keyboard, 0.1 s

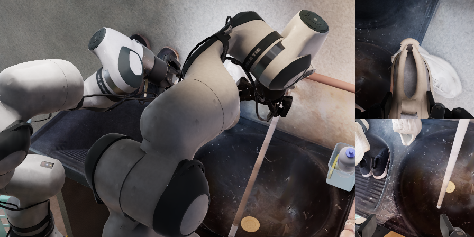R 197 761 905, -23 93 29, 93 30 -23, 89. L 16 822 1106, 63 69 35, 12 -54 83, 52. Camera 1085, 0 65 76, 100 0 0

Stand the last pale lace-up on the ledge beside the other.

R> d4 f19 s4 k1 e2 l2 L> d1 f7 w7 k2 q4 l1 x40
